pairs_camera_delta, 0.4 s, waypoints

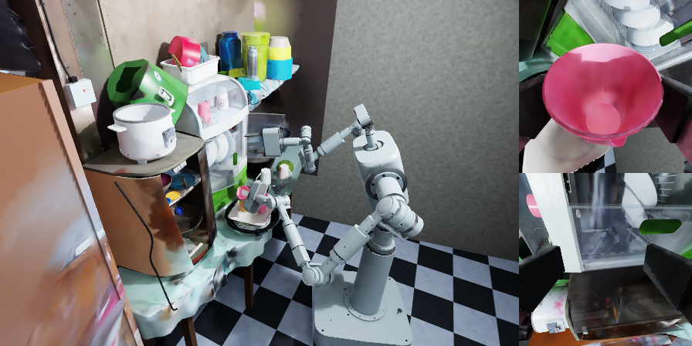R -59 -159 1681, -97 1 26, 14 86 49, 86. L -79 107 1648, -43 -9 90, 39 -92 10, 74. Base. Camera 1238, 0 -85 -52

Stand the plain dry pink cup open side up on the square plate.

R: position x=+0 y=+0 z=+0 rotation rx=+0.0 ry=-0.1 rz=+0.1 grip=-1 | L: position x=+4 y=+26 z=+31 rotation rx=-12.2 ry=+4.3 rz=+21.7 grip=-4
